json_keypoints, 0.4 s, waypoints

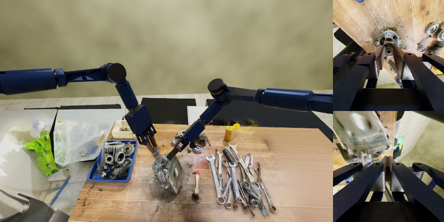R 421 -12 178, -45 69 -57, -75 4 66, 0. L 449 64 207, -16 -31 -94, 88 -47 0, 18. Base. Camera 16 -4 734, 79 1 -62, 0 -100 -1
{"right": {"points": [474.9, -94.5, 245.8, 428.1, -12.2, 171.5, 413.0, -11.4, 184.6]}, "left": {"points": [468.2, 101.4, 319.5, 465.3, 55.4, 207.1, 431.9, 73.1, 207.1]}, "base": [0.0, 0.0, 0.000]}

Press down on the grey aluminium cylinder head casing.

{"right": {"points": [474.8, -93.3, 242.2, 427.8, -11.0, 167.9, 412.8, -10.2, 181.0]}, "left": {"points": [467.8, 101.8, 316.6, 457.0, 58.7, 204.7, 439.3, 68.1, 204.6]}}
